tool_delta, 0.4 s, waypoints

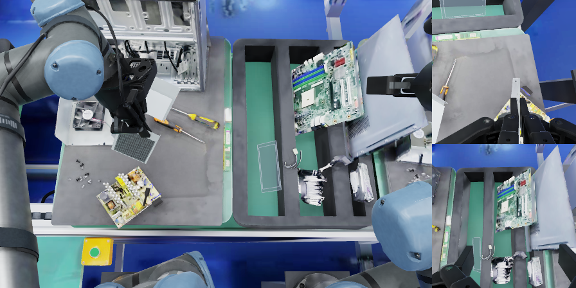R 308 550 301, -2 88 48, 100 2 0, 88. L -156 731 290, 30 90 -32, -20 -27 -94, 4. Camera 985, 0 94 34, 100 0 0

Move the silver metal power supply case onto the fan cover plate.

L415442566540547495496
